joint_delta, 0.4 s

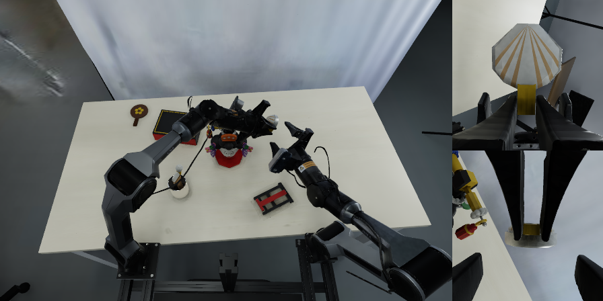R joints 27 55 -19 20 -24 -74, 289 -182 276, 94 31 -16, 29 -46 84, 77. L joints -39 109 -96 -59 48 -31, 307 -148 291, 8 -85 -52, 28 -48 83, 14. Camera -161 4 934, 53 -2 -85, -5 -100 -1

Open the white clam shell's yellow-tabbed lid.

R500500500500500500501 L500502500500509499486
